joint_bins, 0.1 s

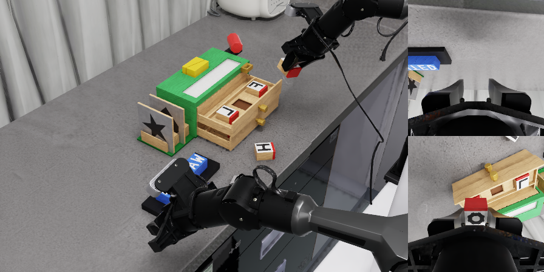R joints 27 75 -71 -10 61 49, 305 -186 178, 52 6 -85, 29 93 24, 33. L joints 9 49 -31 -6 29 8, 256 325 117, 74 6 -67, -8 100 0, 40. Camera -188 752 806, 49 -60 -63, -78 -63 0

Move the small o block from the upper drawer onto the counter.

128 129 135 127 127 132 0 128 128 128 128 128 128 117
